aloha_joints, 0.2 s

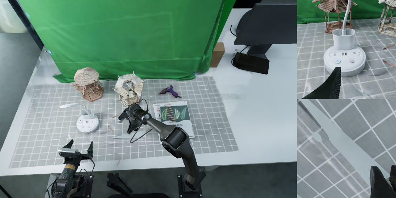R joints 47 121 -92 0 66 -11, 293 0 64, 4 0 -100, 83 -55 3, 16. L joints -6 -1 0 -4 19 4, 176 277 140, 95 -10 -28, -11 -99 -1, 100. Camera -111 -49 1025, 54 -3 -84, -2 -100 2
[-0.105, -0.011, 0.008, -0.077, 0.334, 0.078, 1.00, 0.817, 2.107, -1.600, -0.007, 1.154, -0.200, 0.16]

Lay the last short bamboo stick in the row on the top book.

[-0.105, -0.011, 0.008, -0.077, 0.334, 0.078, 1.00, 0.994, 2.053, -1.513, 0.031, 1.094, 0.339, 0.16]
